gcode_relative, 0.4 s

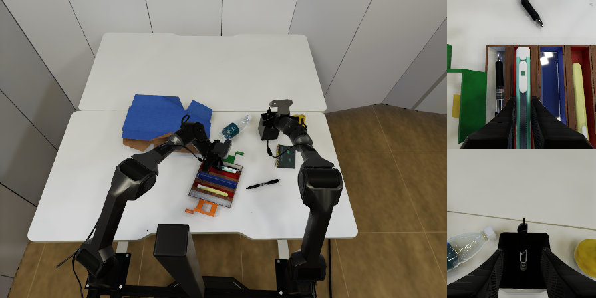R 576 -251 142, 78 17 -60, 21 -98 -1, 38. L 378 -41 62, -12 -44 -89, -97 26 0, 14. Camera -144 -48 997, 54 0 -84, 4 -100 3

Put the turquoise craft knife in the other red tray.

T1 G91 G1 X8.6 Y3.0 Z-4.6 A0.2 B-0.3 C-1.2 S37.4
T2 G91 G1 X0.1 Y1.5 Z-6.2 A0.0 B0.0 C0.0 S0.0
